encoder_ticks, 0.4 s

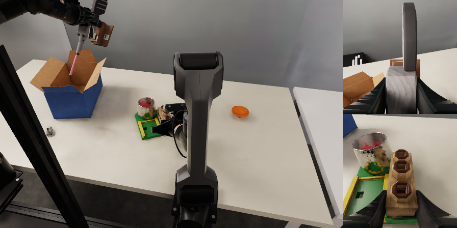R joints 12 108 -16 -23 -60 13, 316 -160 47, 74 48 -46, 47 -87 -15, 36. L joints -25 86 -92 23 47 -27, 399 120 371, 83 -17 -53, -20 -98 0, 34. Camera -316 -294 630, 75 15 -64, 20 -98 1
2186,3282,1870,1782,1367,2192,36,1763,3031,996,2308,2588,1740,34

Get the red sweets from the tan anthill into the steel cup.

2280,3270,1890,1944,1386,2065,0,1763,3031,996,2308,2588,1740,0
